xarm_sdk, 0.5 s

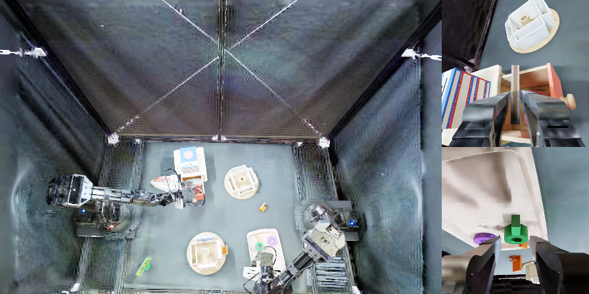R -182 -186 53, 63 -8 -77, 14 99 1, 30. L 131 126 131, 50 -59 -63, -84 -15 -52, 10. Camera -224 9 1256, 44 -1 -90, 1 -100 2
right.set_servo_cartesian([-182.3, -185.7, 53.1, 179.4, 39.6, 171.7])
right.set_gripper_position(418)
left.set_servo_cartesian([131.4, 125.8, 130.5, -140.3, -34.8, -105.5])
left.set_gripper_position(144)

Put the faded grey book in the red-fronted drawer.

right.set_servo_cartesian([-182.4, -185.7, 53.0, 179.4, 39.6, 171.7])
right.set_gripper_position(415)
left.set_servo_cartesian([140.0, 134.5, 111.2, -140.6, -33.4, -105.2])
left.set_gripper_position(0)
